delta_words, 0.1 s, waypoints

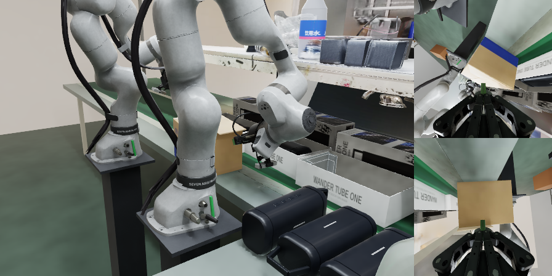R 105 387 1152, -53 43 74, -82 -2 -57, 0. L -117 307 1507, 34 66 -67, 59 41 70, 0. Camera 542, 0 31 95, 100 0 0

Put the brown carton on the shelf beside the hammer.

R left 17 down 32 away 19 tipaway 2 ccw 1 tipleft 2 open 1 L right 1 down 60 away 9 tipnear 6 ccw 1 tipright 4 close 1
